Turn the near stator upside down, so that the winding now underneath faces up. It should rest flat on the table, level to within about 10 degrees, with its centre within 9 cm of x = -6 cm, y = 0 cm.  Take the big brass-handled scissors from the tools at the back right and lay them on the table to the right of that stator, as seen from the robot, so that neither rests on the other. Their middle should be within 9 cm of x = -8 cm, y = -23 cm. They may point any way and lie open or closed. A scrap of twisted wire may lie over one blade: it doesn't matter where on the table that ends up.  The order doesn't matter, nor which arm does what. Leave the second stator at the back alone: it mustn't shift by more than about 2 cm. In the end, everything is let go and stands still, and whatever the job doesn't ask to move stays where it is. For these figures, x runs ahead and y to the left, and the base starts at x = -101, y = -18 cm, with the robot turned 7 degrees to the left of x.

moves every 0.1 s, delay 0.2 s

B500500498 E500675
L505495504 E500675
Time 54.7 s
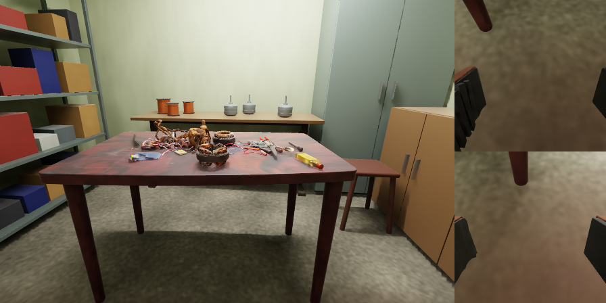C517 R615706383500568573600500500072e619660252 L383705386497568574600501503072e381659254 E500521

L506495504 E500633
L504497502 E500563
L502498501 E500515
L501499501
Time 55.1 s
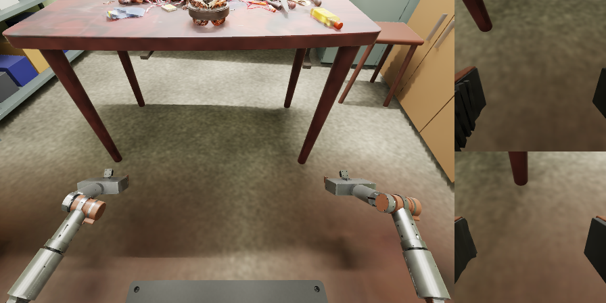C551 R616696377500568573600500500072e619649246 L384695381498568574600501502072e381648249 E500549

hold
R500493500e500493500 L501492500e500493500
R500486500e500486500 L500485500e500486500
R500482500e500482500 L500482500e500482500
R500482500e500482500 L500482501e500482500
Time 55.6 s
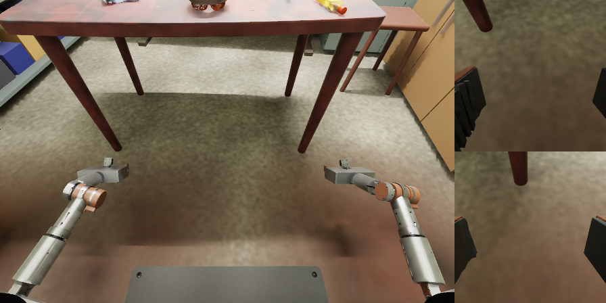C552 R616695376500569573600500500072e619648245 L384694380498568574600501502072e381648249 E500552

R500482500e500482500 L500482500e500482500
R500482500e500482500 L500482500e500482500
R500482500e500482500 L500482500e500482500
R500482500e500482500 L500482500e500482500
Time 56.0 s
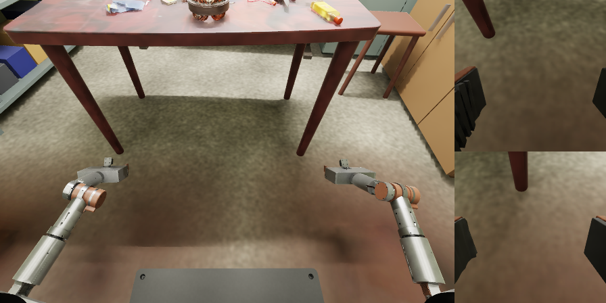C552 R616695376500569573600500500072e619648245 L384694381498568574600501502072e381648249 E500552

R500482500e500482500 L500482500e500482500
R500482500e500482500 L500482500e500482500
R500482500e500482500 L500482500e500482500
R500482500e500482500 L500482500e500482500
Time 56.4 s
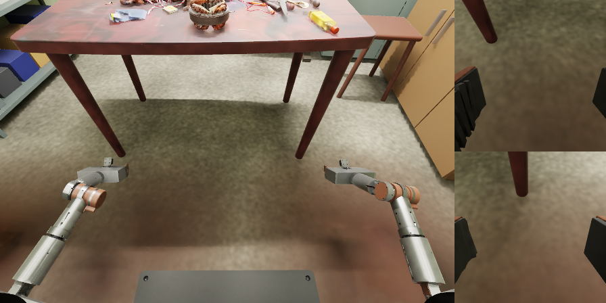C552 R616695376500569573600500500072e619648245 L384694381498568574600501502072e381648249 E500552

R500482500e500482500 L500482501e500482500
R500482500e500482500 L500482500e500482500
R500482500e500482500 L500482500e500482500
R500483500e500482500 L500483500e500482500
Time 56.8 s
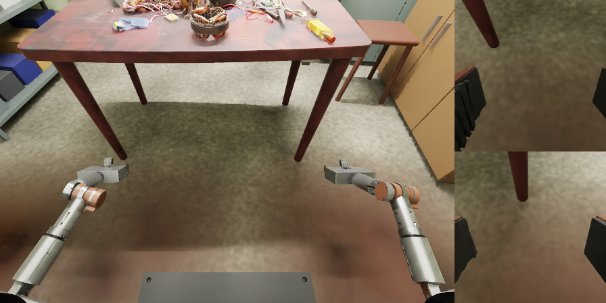C552 R616695376500569573600500500072e619648245 L384694381498568574600501502072e381648249 E500552

R500482500e500482500 L500482500e500482500
R500482500e500482500 L500482500e500483500
R500482500e500483500 L500482500e500483500
R500482500e500482500 L500482500e500482500
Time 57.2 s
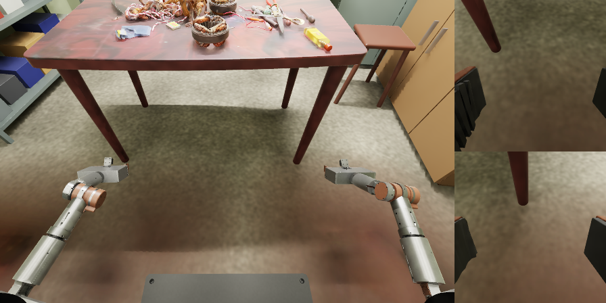C552 R616695376500569573600500500072e619648245 L384694381498567574600501502072e381648249 E500552

R500482500e500482500 L500482500e500482500
R500482500e500482500 L500482500e500482500
R500482500e500482500 L500482500e500482500
R500482500e500482500 L500482500e500482500
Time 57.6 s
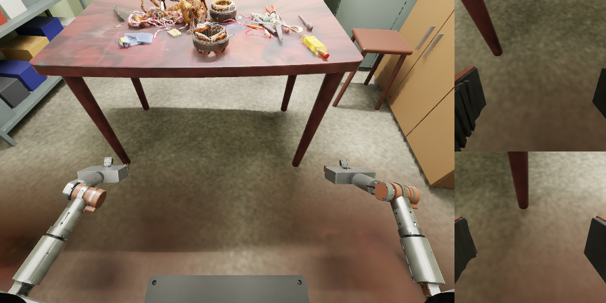C552 R616695376500569573600500500072e619648245 L384694381498567574600501502072e381648249 E500552

R500482500e500482500 L500482500e500482500
R500482500e500482500 L500482500e500482500
R500482500e500482500 L500482500e500482500
R500483500e500482500 L500482500e500482500
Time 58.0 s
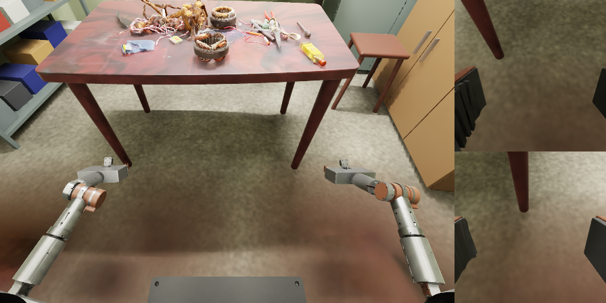C552 R616695376500569573600500500072e619648245 L384694381498567574600501502072e381648249 E500552

R500482500e500482500 L500482500e500482500
R500482500e500482500 L500482500e500482500
R500482500e500482500 L500482500e500482500
R500482500e500482500 L500482500e500482500
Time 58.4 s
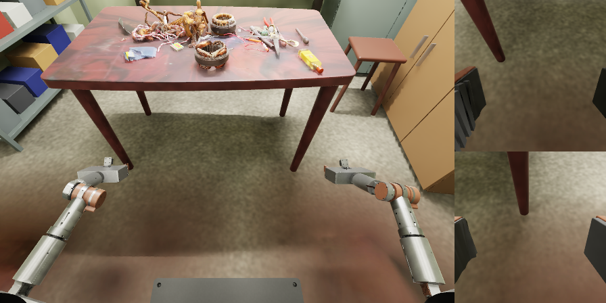C552 R616695376500569573600500500072e619648245 L384694381498567574600501502072e381648249 E500552

R500482500e500482500 L500482500e500482500
R500482500e500482500 L500482500e500482500
R500482500e500482500 L500482500e500482500
R500482500e500482500 L500482500e500482500
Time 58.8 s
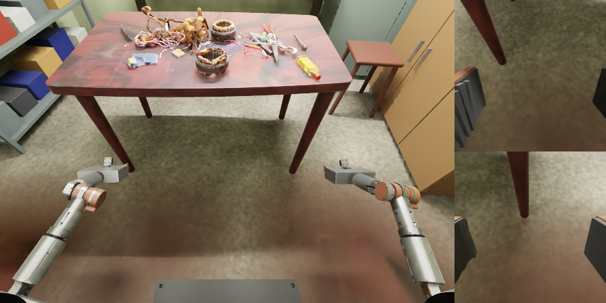C552 R616695376500569573600500500072e619648245 L384694381498567574600501502072e381648249 E500552

R500482500e500482500 L500482500e500482500
R500482500e500482500 L500482500e500482500
R500482500e500482500 L500482500e500482500
R500482500e500482500 L500483500e500483500
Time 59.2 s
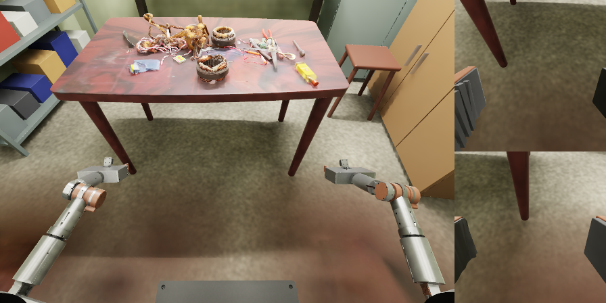C552 R616695376500569573600500500072e619648245 L384694381498567574600501502072e381648249 E500552

R500482500e500483500 L500482500e500483500
R500482500e500482500 L500482500e500482500
R500482500e500482500 L500482500e500482500
R500482500e500482500 L500482500e500482500
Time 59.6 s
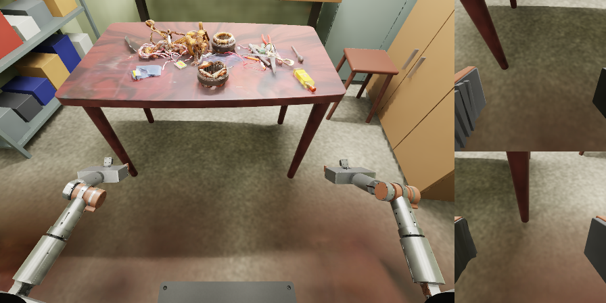C552 R616695376500569573600500500072e619648245 L384694381498567574600501502072e381648249 E500552

R500483500e500482500 L500482500e500482500
R500482500e500482500 L500482500e500482500
R500482500e500482500 L500483500e500482500
R500482500e500482500 L500483500e500482500
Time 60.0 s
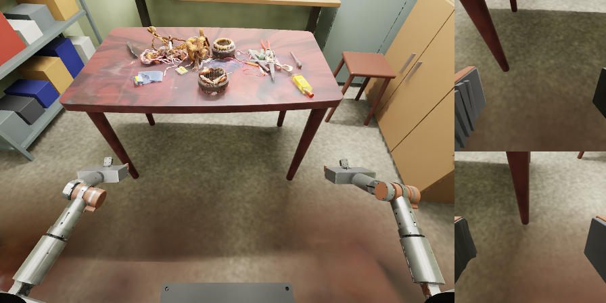C552 R616695376500569573600500500072e619648245 L384694381498567574600501502072e381648249 E500552

R500482500e500482500 L500482500e500482500
R500482500e500482500 L500482500e500482500
R500482500e500482500 L500482500e500482500
R500482500e500482500 L500482500e500482500
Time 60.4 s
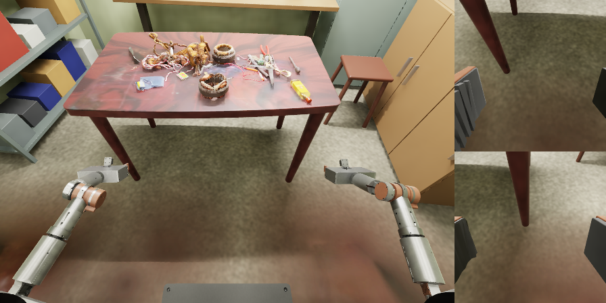C552 R616695376500569573600500500072e619648245 L384694381498567574600501502072e381648249 E500552

R500482500e500482500 L500482500e500482500
R500482500e500482500 L500482500e500482500
R500482500e500482500 L500482500e500482500
R500482500e500482500 L500482500e500482500
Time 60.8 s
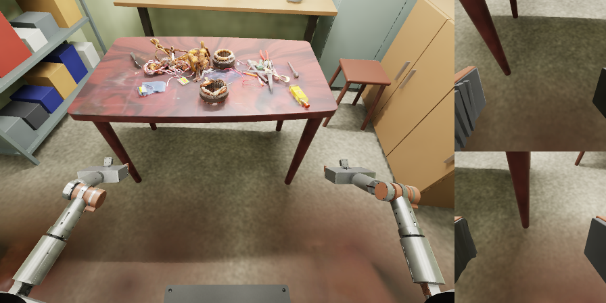C552 R616695376500569573600500500072e619648245 L384694381498567574600501502072e381648249 E500552

R500482500e500482500 L500482500e500482500
R500488500e500488500 L500488500e500488500
R500495500e500495500 L500495500e500495500
Re500499500 Le500499500
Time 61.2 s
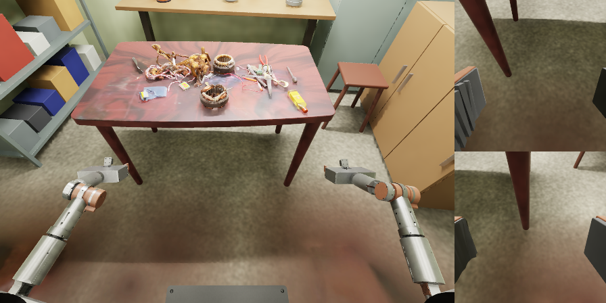C552 R616695376500569573600500500072e619649245 L384694381498567574600501502072e381648249 E500552

Re500499500 Le500499500
Re500499500 Le500499500
Re500499500 Le500499500
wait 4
R490495496498498499500 L505495498499502498500
R481489493497496498500 L509489495498503495500
R468479490495493497500 L514480493497505493500
R458474486493491497500 L519476491495507491500
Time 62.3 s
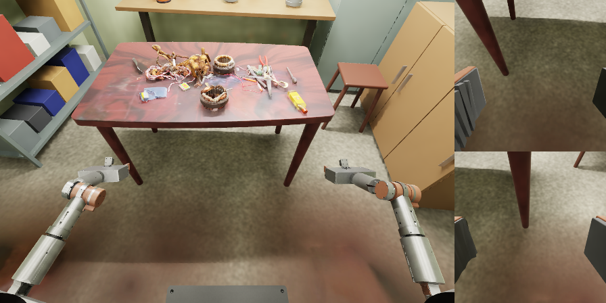C552 R614694375500570571600499501072e619648246 L386692380501568573600498501072e380648249 E500552

R450468485492490496500 L523469490494509489500
R446465483491489495500 L526465488494510487500
R444463483492489496500 L528462488494510486500
R444463484492489496500 L529461487493510486500
